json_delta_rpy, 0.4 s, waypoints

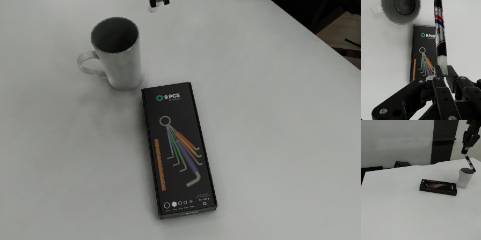R 625 14 277, 1 9 -100, -89 45 4, 14. Camera 824 280 576, -30 -34 -89, -75 67 0

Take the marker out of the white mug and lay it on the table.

{"arm": {"position": {"x": -78.4, "y": 121.2, "z": -103.4}, "rotation": {"roll": -28.4, "pitch": 11.6, "yaw": -14.1}, "grip": 0.00}}
